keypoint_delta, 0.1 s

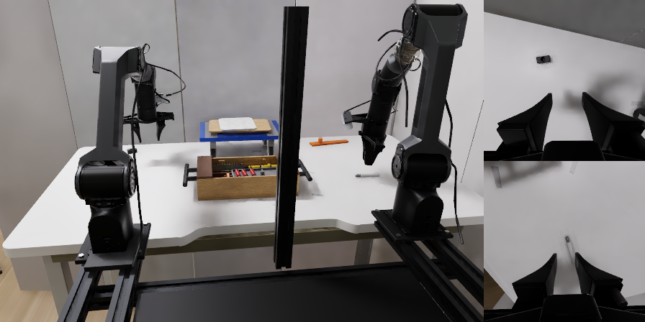R 362 411 949, -6 100 5, 16 -4 99, 31. L -303 399 1101, -9 97 23, 94 0 34, 51. Camera 475, 0 40 92, 100 0 0

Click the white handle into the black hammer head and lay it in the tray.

R504503507510499489501501499 L472511512503500502496500495
